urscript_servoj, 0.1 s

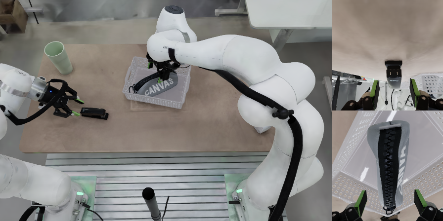R joints 23 21 14 -101 13 123 91, 493 20 101, -13 23 -97, -87 -50 0, 84. L joints -14 -8 31 -150 -42 112 -34, 354 352 49, -13 -74 -66, 99 -17 0, 55. Camera -173 -26 1063, 45 0 -89, -1 -100 0
servoj([0.3986, 0.3593, 0.2473, -1.7657, 0.2263, 2.1384, 1.5921]) # right
rq_move(0) # right
servoj([-0.2423, -0.1345, 0.5497, -2.6117, -0.7302, 1.9565, -0.6007]) # left
rq_move(89) # left

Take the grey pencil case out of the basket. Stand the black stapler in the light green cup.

servoj([0.4011, 0.3702, 0.2441, -1.7835, 0.2299, 2.1695, 1.6004]) # right
servoj([-0.2516, -0.1046, 0.5469, -2.6169, -0.7598, 1.9761, -0.5706]) # left
